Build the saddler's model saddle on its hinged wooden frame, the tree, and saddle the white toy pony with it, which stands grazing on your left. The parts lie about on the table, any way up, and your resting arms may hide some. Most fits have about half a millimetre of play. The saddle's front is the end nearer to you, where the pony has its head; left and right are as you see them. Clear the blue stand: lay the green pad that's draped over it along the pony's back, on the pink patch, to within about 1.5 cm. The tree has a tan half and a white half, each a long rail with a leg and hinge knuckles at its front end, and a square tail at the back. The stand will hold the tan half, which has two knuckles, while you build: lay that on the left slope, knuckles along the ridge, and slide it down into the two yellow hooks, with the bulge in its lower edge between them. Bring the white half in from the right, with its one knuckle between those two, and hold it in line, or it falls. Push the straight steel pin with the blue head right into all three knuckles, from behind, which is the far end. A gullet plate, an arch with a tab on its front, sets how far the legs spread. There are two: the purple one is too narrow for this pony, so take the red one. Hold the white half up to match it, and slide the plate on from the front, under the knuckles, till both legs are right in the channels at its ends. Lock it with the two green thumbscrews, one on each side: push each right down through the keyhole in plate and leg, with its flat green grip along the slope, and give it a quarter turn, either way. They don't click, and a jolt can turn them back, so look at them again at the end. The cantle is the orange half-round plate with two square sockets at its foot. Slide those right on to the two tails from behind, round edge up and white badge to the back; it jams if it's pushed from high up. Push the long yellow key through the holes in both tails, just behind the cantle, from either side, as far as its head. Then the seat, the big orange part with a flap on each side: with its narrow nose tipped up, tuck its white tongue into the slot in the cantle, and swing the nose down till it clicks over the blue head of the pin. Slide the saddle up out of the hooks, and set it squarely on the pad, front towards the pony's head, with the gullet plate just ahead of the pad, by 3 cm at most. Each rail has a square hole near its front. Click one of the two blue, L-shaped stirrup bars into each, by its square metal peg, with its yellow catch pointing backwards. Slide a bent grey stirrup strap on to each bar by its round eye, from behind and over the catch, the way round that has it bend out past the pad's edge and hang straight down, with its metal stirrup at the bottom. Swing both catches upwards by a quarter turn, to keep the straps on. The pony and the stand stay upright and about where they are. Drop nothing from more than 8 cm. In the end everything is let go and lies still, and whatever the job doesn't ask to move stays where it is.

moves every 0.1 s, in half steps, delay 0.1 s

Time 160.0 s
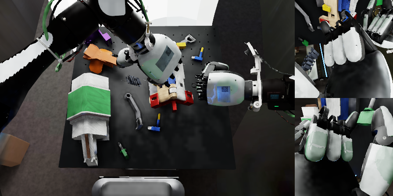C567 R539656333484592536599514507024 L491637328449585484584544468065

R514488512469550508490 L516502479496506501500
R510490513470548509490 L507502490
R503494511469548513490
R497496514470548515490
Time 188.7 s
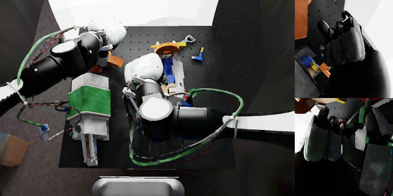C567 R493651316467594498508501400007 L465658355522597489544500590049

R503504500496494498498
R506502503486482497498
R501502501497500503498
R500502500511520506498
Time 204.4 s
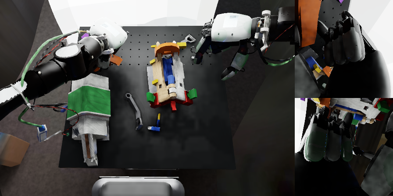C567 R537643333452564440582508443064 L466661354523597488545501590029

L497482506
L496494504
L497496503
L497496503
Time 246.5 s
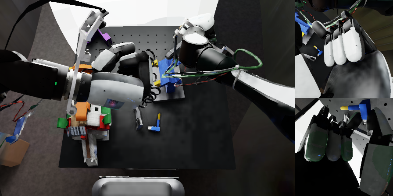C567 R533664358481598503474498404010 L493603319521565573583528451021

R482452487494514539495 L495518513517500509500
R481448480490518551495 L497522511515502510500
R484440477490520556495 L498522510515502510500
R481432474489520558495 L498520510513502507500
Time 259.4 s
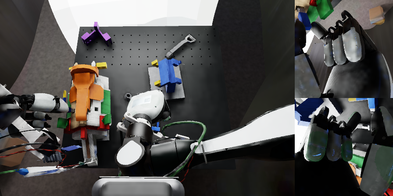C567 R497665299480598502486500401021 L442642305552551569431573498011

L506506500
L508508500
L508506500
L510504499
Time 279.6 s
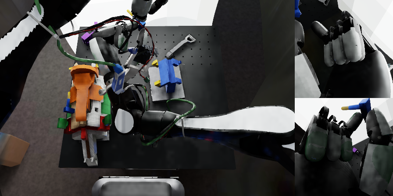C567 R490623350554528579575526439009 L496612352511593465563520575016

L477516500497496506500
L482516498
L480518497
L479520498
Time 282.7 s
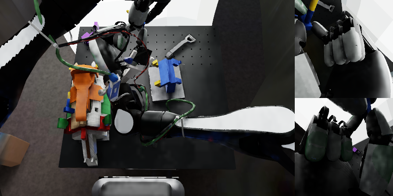C567 R489623350554528579575526439011 L494618351509593464562523575011

R500500500500500500509 L494500503
R500500500500500500507 L494500503
R500500500500500500506
R500500500500500500505
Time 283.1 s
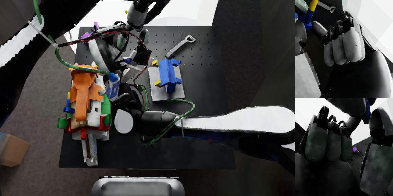C567 R489623350554528579575526439017 L493618351509593464562523575011

hold
R493506493
R485510484
R486510486
R483512483
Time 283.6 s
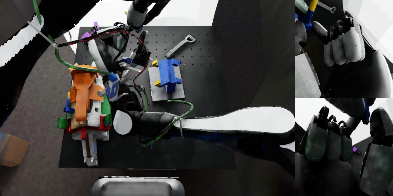C567 R489623349555528579575526439018 L493619351509593463562524575011

R485510484
R485508484
R483508486
R486508486
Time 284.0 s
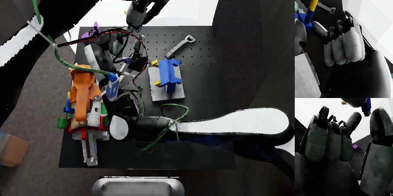C567 R486625347555528579575526439018 L493619351509593464561524575011

R486508486
R488508487
R492506491
R494504494
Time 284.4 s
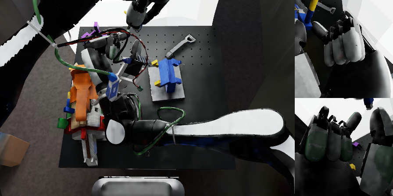C567 R485626345554528579575526439018 L493619351509593464561524575011

hold
hold
R503512500496490501500 L497484497503504503494
R508520503490482501500 L492470497507510504494
R531536512483474502505 L496454493510516502494
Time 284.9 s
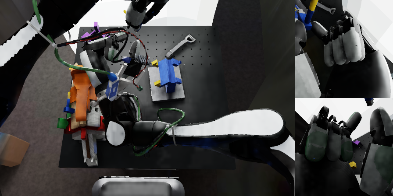C567 R483627344551530581577525442018 L492618351506593465562524574011

R558544522480474502505 L502446487511518500494
R595540544480484500505 L501444472510524502494
R622536566483496500505 L494446459508530503494
R631518579487506501505 L477480442498524510494
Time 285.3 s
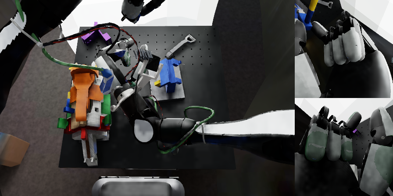C567 R490636348533545583586522454018 L492608348499596472573520565011

R634506585490512501505 L462512434491518517494
R630500583487516504505 L456544431485514522494
R626496582487516507505 L458560433483512525494
R621492583483518514505 L462564434480512528494
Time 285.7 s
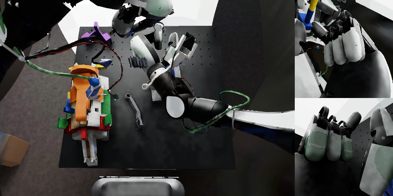C567 R511640362535555576582520447019 L487610336485593468578531554011

R621490583478520518505 L466562433478514526494
R588492574470516529505 L470558431475516524494
R554496565465512536505 L470556431474518522494
R506508541460504536505 L469554439474518519494
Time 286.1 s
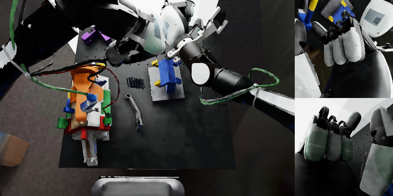C567 R529641376531574559572522435020 L481621323466584457576551540011

R467520521457496536505 L467552443476516518495
R445538497455492532500 L466548453477512516495
R439546486457490525500 L467546460477512516495
R454556478457494519500 L468542467481510515495
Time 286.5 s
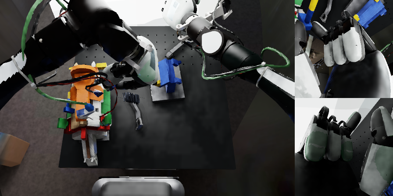C567 R526647379511593534568518429021 L475631313452571449573565522011

R469560474459496515500 L469540471484508515495
R489552477467500506500 L474534478487508512495
R496548476472504508500 L478530480487506512495
R503538483479502504500 L482524484490504510495
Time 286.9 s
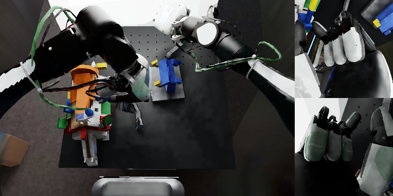C567 R520658374499600508567506426021 L470638308443562446568573511011

R507534485482502504500 L482522487493506510495
R504520490489502503500 L492512491494504506495
R497508494 L496506496
R496502498
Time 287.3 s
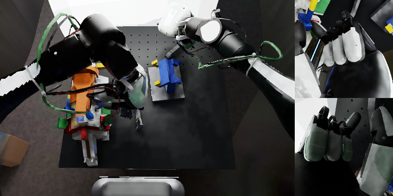C567 R522663372497600498565500424021 L467641306438556445564576505011

hold
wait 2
L503504497500498497495
L504506499499498493495
L501506499
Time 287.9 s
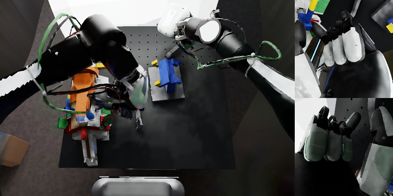C567 R522663371497600498565500424021 L468641306438556445565576505011

L499504499
L497504500
hold
hold
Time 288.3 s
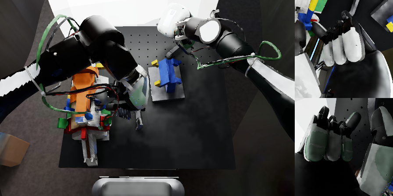C567 R522663371497600498565500424021 L468642306440557444566575504011

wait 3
L499502501
L499504501
L497506500
L496504498501496501495
L496504498504494502495
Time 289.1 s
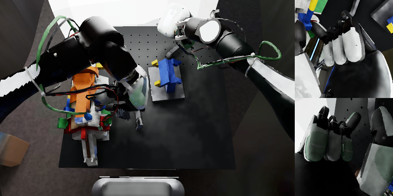C567 R522663371497600498565500424021 L468643306440557444566575505011

L496506498500498500495
L496508498497506500495
L494506500
L496506498
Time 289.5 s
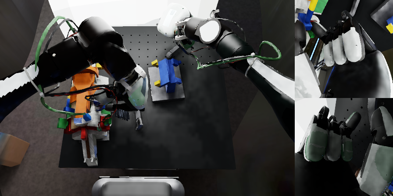C567 R522663371497600498565500424021 L468643306440558444567574505011

L497506497
L497506497
L497506497
L497506497
L496506498
L496506498
L497506497
L497506497
L496506498
L496506498
L496506498
L499502499
L500498500
L497500500
L496502498
L496502498503496500495
L496504498506494500495
L496502501500502500495
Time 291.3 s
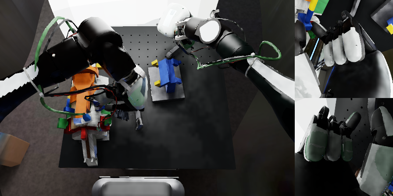C567 R522663371497600498565500424021 L467643306441558444567574506011

L497498500492512500495
L499498501497502500495
L499498501507490502495
L500500500503496500495
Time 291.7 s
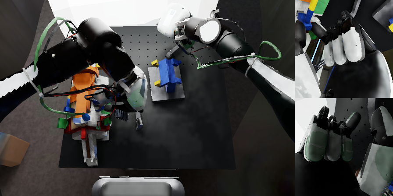C567 R522663371497600498565500424021 L467643306440557444567574505011

L497502500494508500495
L497502500497504500495
L497502500501496501495
hold
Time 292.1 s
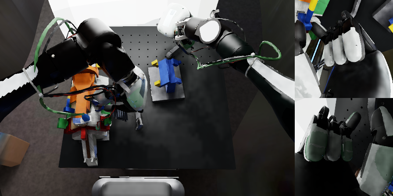C567 R522663371497600498565500424021 L467643306439557445567574503011

L494502500
L496502501
hold
hold
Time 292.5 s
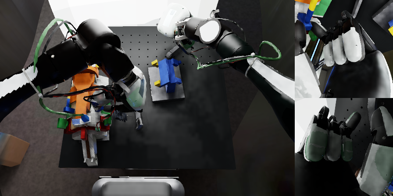C567 R522663371497600498565500424021 L466644306440557444567574505011

L499500499
L497502500
L494502500
L494502500
L493504498
L493504498
L493504498
L493504498
L494502500
L499500501
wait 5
L497502497
L494504497
L492506497
L487506498
L486506500
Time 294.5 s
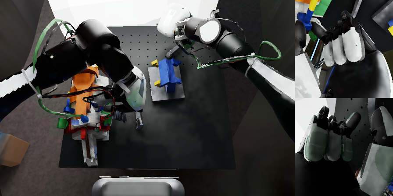C567 R522663371497600498565500424021 L467644306440558444567574505011

L484506498
L486506500
L486506500
L492504500
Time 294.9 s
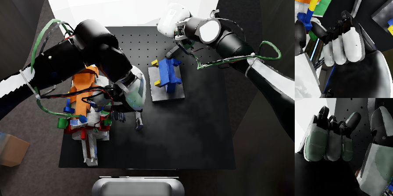C567 R522663371497600498565500424021 L466644306441558444568573505011

L496502501
L499502501
L503500500
hold
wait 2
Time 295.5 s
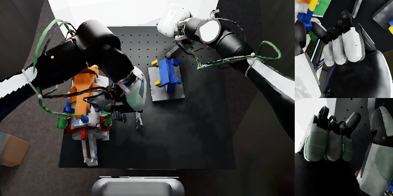C567 R522663371497600498565500424021 L467644306440558445567574504011

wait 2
L501500499
L504498499
L504498499
L503498500
hold
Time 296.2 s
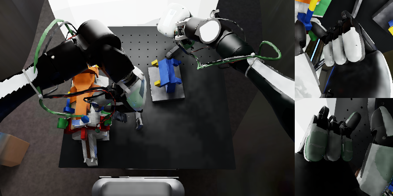C567 R522663371497600498565500424021 L467644306440557445566575505011

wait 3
L501500499500500497495
L500502500499500496495
L499502499499500496516
L500502497499500499516
L500502497499500499511
L500500500499500499506
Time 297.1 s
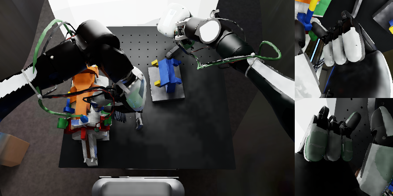C567 R522663371497600498565500424021 L467644305440557444567574504013

L501498501501500499505
L500498503501500499505
L500498500501500499505
L503490503
L508482506
L514464512
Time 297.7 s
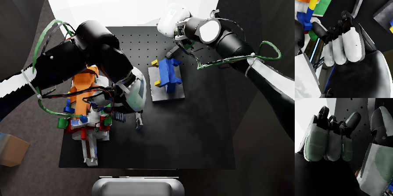C567 R522663371497600498565500424021 L467644305441557443567574504015

L521448519
L518462516
L513482507
L506494503
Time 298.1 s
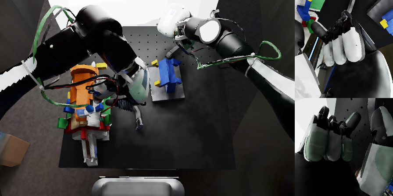C567 R522663371497600498565500424021 L469638308441558444568573505015

L501496501
hold
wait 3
R500512500
R503524503
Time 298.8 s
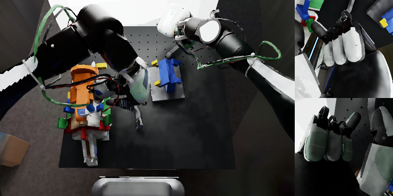C567 R522663372497600498566500425021 L469638308441558444568573505015

R500534500
R500536497
R496528496500500500496
R496520496
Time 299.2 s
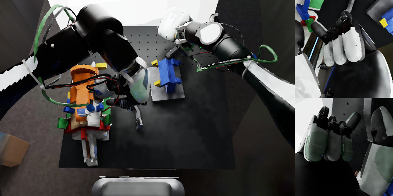C567 R522668372497600498566500425021 L469638308441558444568573505015

R497512497500502500494
R499508499499502499495
R500504500499500499482
R500502500500498500484
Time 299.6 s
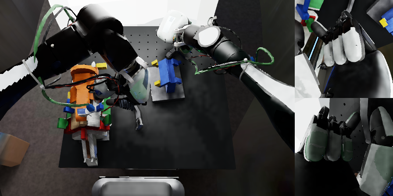C567 R522670372497600498565500424015 L469638308441558444568573505015

R500500500500500500494
R501502499500502500495
R503502500500500500495
R503494500
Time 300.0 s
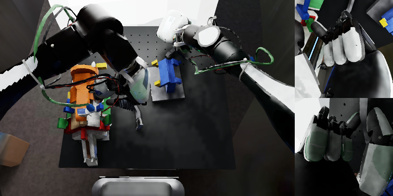C567 R522670372498600498566500425011 L469638308441558444568573505015

R503488500
R501478501
R501470501
R500460503
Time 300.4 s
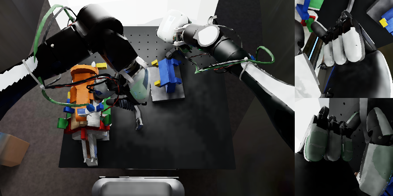C567 R522669371498600497565499424011 L469638308441558444568573505015

R503454503
R504466504
R506482506
R506494503
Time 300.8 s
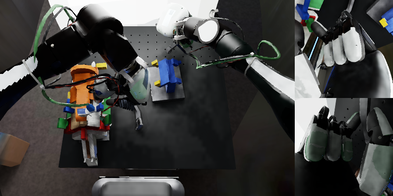C567 R521663371497600497565500424011 L469638308441558444568573505015

hold
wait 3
R494484500500504508495 L504482504492480491500
R487470498500508517495 L507462510488460481500
R486456494502512526495 L508446520479438470505
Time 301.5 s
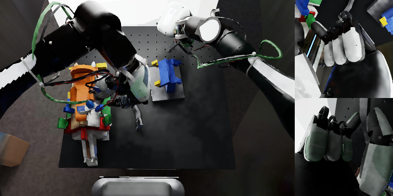C567 R521662371495600497565501424011 L470635307448557437570571506015

R489448491504516530495 L508440523471424461505
R488450473505518534495 L501446527463416458506
R485454459509520536495 L492456530458414460506
R467452448512518536495 L485466534454414461506
